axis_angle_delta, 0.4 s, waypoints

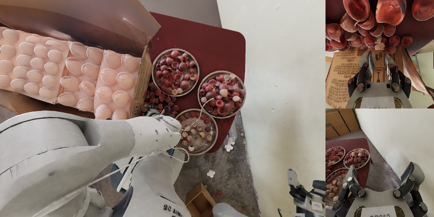R 456 -350 297, 92 25 -29, 25 -97 -2, 126. L 311 254 66, 0 48 -88, -99 -9 -5, 31. Camera 389 200 704, -3 -2 -100, 53 -85 0

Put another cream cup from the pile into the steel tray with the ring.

left position: 0.0 1.5 -2.9; rotation: 0.07 -0.14 0.99 0.5; gripper: 3.0
